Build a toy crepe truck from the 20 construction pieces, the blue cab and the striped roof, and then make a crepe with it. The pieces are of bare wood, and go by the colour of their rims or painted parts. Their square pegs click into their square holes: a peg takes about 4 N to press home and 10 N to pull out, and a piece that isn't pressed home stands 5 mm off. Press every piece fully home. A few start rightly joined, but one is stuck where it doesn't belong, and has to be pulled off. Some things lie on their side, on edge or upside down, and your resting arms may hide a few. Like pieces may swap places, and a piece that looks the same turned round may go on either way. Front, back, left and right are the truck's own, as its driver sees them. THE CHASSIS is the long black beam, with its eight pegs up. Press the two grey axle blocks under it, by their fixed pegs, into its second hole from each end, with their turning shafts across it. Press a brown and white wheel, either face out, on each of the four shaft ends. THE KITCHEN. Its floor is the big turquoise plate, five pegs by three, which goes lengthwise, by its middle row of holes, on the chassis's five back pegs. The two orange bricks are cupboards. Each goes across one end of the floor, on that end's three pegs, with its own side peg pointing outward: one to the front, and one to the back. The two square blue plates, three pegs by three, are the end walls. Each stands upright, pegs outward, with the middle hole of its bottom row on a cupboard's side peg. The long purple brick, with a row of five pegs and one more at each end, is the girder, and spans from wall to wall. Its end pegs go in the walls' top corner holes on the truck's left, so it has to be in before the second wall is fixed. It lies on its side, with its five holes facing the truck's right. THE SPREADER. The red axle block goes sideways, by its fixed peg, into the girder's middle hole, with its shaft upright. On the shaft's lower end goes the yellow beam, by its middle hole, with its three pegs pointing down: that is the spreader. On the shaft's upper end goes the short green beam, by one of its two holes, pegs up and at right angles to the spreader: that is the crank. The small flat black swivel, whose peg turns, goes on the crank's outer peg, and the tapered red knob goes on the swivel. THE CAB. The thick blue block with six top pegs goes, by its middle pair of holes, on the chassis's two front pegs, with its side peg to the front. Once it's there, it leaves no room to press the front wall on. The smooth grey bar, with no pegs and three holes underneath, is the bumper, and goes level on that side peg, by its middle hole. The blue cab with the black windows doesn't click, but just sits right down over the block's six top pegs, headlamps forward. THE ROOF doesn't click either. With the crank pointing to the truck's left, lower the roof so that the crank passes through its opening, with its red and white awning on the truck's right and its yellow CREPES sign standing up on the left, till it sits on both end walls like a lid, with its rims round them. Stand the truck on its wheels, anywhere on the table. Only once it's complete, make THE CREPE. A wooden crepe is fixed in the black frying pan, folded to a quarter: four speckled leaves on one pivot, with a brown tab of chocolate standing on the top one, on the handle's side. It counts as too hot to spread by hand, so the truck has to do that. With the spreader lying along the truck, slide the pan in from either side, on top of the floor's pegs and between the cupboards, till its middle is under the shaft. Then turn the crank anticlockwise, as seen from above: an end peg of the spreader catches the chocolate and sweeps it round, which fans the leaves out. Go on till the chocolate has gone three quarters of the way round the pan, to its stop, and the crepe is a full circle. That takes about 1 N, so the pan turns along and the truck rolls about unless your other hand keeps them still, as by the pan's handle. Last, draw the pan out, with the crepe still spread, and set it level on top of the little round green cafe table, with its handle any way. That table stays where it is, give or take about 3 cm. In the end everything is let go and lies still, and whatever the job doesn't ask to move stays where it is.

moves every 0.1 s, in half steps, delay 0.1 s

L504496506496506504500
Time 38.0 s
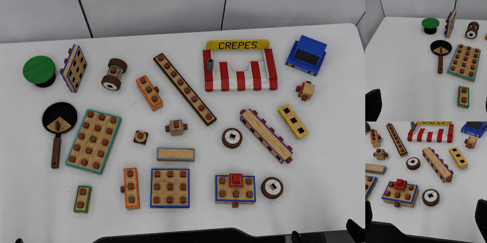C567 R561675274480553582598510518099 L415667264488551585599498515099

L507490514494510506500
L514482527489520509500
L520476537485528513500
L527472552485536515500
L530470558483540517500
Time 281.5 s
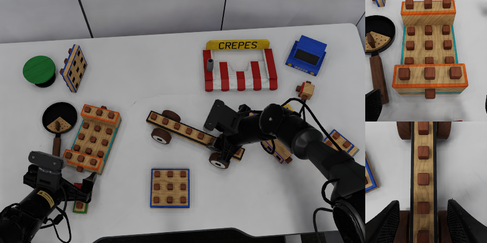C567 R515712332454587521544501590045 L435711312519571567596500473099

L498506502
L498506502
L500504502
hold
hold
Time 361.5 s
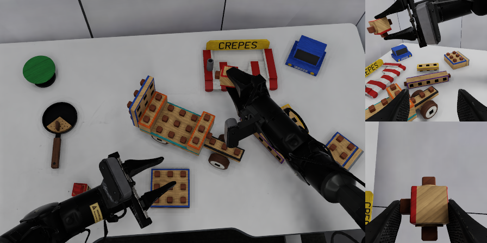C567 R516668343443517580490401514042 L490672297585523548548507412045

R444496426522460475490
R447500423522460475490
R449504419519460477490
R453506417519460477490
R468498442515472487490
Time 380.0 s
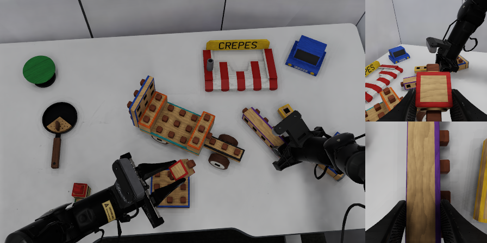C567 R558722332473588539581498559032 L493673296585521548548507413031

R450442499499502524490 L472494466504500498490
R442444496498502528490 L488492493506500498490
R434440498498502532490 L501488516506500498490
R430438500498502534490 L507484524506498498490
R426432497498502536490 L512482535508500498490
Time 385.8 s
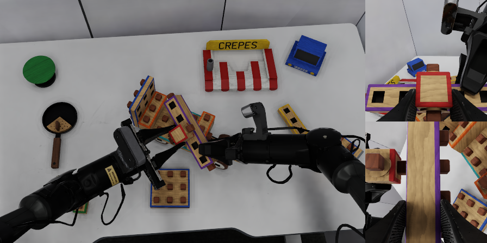C567 R508684315411544516546579541032 L495672315584514552549518415031

L502506502
L502506502
L502508504
L502510504
L502510506
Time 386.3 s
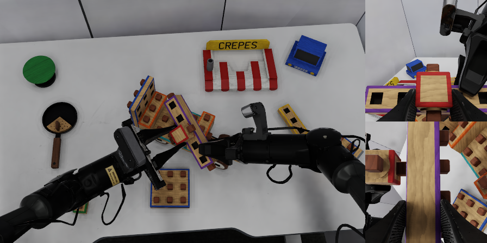C567 R508685316412544516546579541032 L496672315585513551549518415031

L502510504
L500510504
L500510504
L500510504
L500510504
L500508502
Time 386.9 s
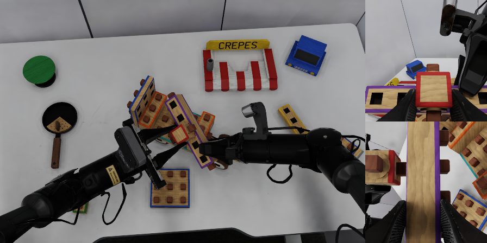C567 R508685316412544517547579541032 L496672316585512551549518415031

L500508502
L500508502
L500506502
L498506502
L498506502
L498506500
L498506500
L498506500
L498506502
L498506502
L500504500
hold
L496498498
L494490494
L491486491
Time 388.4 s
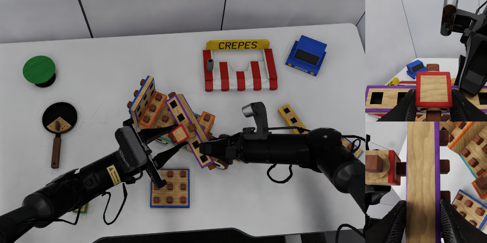C567 R508685316412544517547579540032 L496672316584513552550518415031

L489480489
L491482489
R504504508 L495482490
R505504510 L496484492504502494490
R505504510 L496482492504502494490
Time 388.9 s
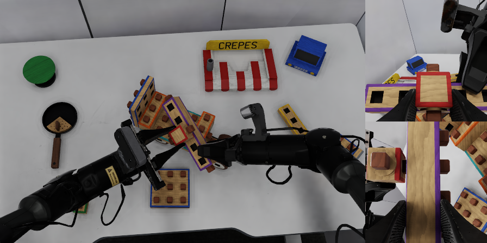C567 R507684314411543514545579541032 L495672315584516552549518415031

R505504508 L496482492504502494490
R505504508 L496484492502502494490
R504504508 L498484494504502494490
R505504508 L500484494
R505504508 L500486496
R504502508 L502488498
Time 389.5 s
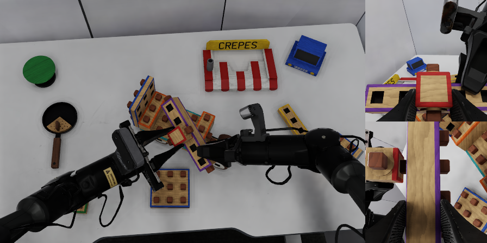C567 R507684314411543514545579542032 L494672314584514552550518415031

R504502506 L502490498
L502492498
L502492498
L502494500
hold
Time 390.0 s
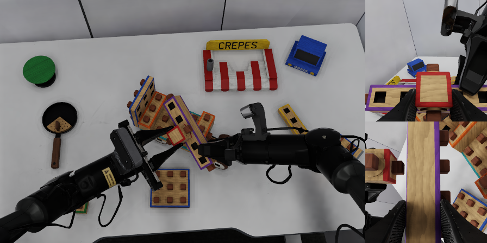C567 R508685315411544515546579541032 L494671314584513552550518415031

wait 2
L504500502
L504502504
L504502504
L506504504
L506504506
L506506506
L506506504
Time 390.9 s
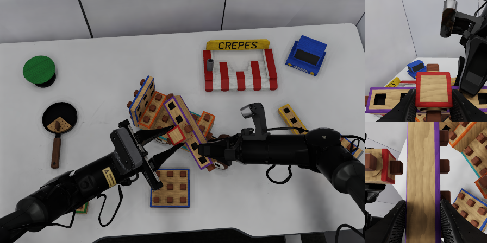C567 R508685315411544515546579541032 L494671315585513552549519415031

L504506504
L504504504
L504504504
L504504504
L502502502
hold
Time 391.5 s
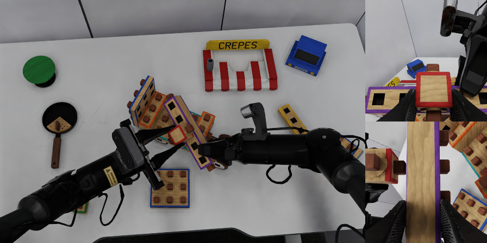C567 R508685315411544516546579541032 L495671315585513552549518415031

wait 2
L498502500
L498504500
L498504500
L498504502
L498504502
L498504502
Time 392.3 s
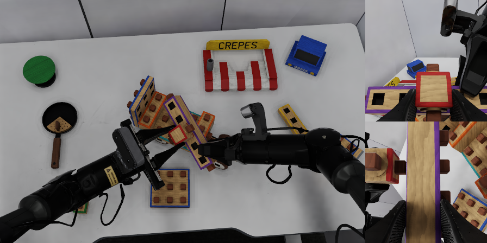C567 R508685315411544516546579541032 L495672315585513552549518415031

L498504502
L498504502
L498504502
hold
L500504502
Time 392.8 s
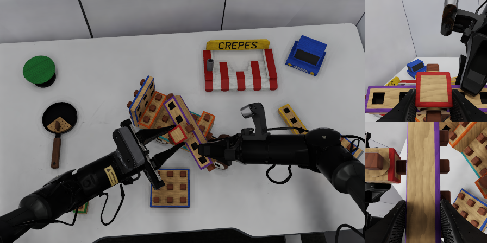C567 R508685315411544516546579541032 L495672315585513552549518415031

L502504502
L502504502
L502504502
L504506502
L504506502
L504504502
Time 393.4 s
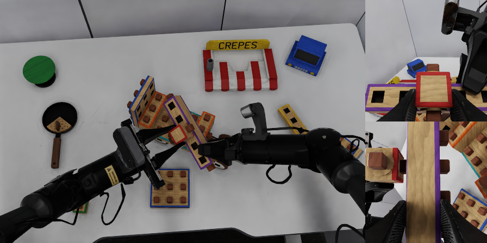C567 R508685315411544516546579541032 L495673316585512552550518415031

L502504500
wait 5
R494488494504494504490 L502522502496498506490
R487476487509490509490 L502540504491498509490
R483468481513486511490 L502552504489498511490
R479460477515482513490 L498564502485498515490
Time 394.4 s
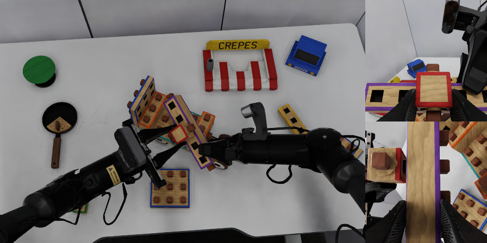C567 R508684315411543516546578543032 L496674316584512552550519415031

R479462477511484513490 L496562500485498515490
R481462477509484513490 L494556500485498513490
R481462477509484513490 L496554500485498511490
R481462477509484513490 L496554500485498511490
R485470483507488510490 L496542498489498509490
R487478485504492508490 L496532498490498507490
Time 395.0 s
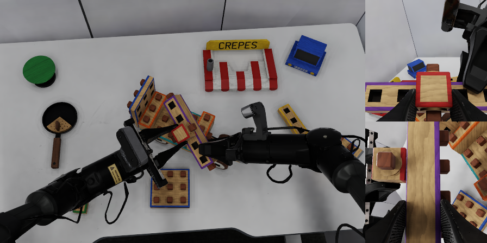C567 R508684316411543516546578543032 L496674317585512552549519415031

R491484489502494506490 L496522498492500505490
R493488492500496504490 L498516498494500504490
R493488492500496504490 L498518498494500504490
R494492494 L498512498496500504490
R496496496498498502490 L498508498496500502490
R498500498496500500490 L498504500
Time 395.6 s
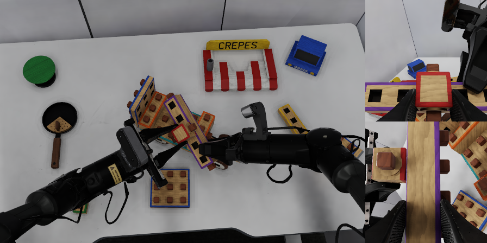C567 R508684316411543516546578542032 L496674317585512552550519415031

R500504500496502500490 L498498498498500500490
hold
hold
hold
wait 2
L498500498498500500516
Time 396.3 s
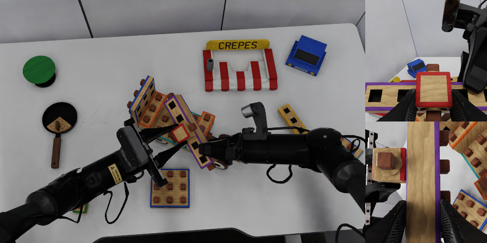C567 R508684315411543516546579542032 L496674317584512552550519415031

L498500498500500500516
L498500500500500500512
R504504502 L500490500
R504504502 L502486500
R504504502 L502486500
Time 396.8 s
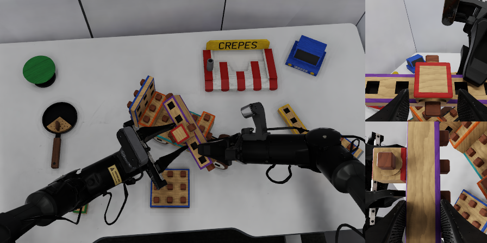C567 R508684315411543515545579542032 L496676317584515552550517415045

R504504502 L490486493
R504504502 L479486487
R504504502 L481488485
R502504502 L481490485
R502504500 L481492485
L481492485
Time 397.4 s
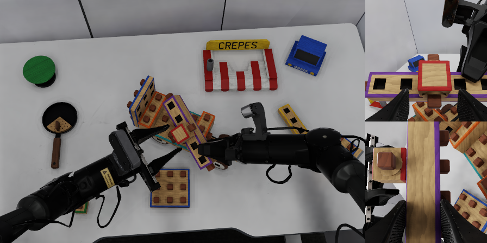C567 R508684315411543515545579542032 L491674314584514553550518415045

L483492487
L485492487
L485492487
L485494487
L489494489
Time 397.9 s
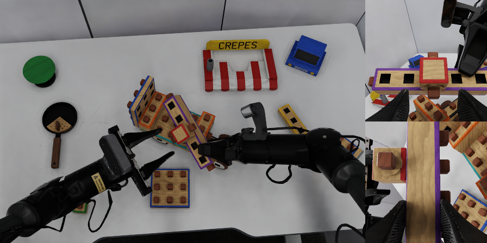C567 R508684315411543515546579542032 L488674312584514553550518415045

L495494492
L498494496
L500496496
L500496496
L500496496
L500496498
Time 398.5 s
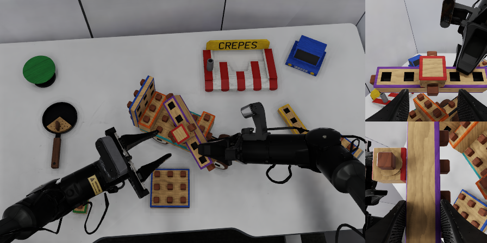C567 R508684315411543515546579541032 L487673312584513552550518415045

hold
hold
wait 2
R511510511502502494490
R525520522505504486490
R544532537509506479490
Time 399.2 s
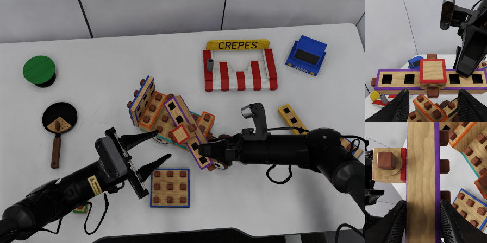C567 R510686316413547517549576542032 L488673311584513552550518415045

R557540550512508475490
R551534545509508479490
R555536545511508477490
R561536546512506475490
R567538548512506473490
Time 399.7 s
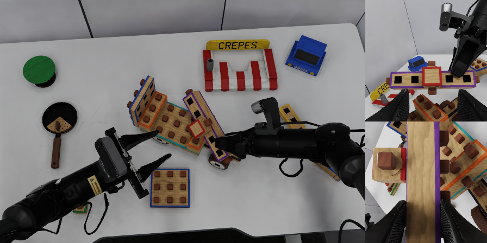C567 R522694324423559524563564543032 L488673311584513552550518415045

R571538548512506471490
R575538547512506471490
R575536545512506473490
R580534543512506473490
R582534541512504471490
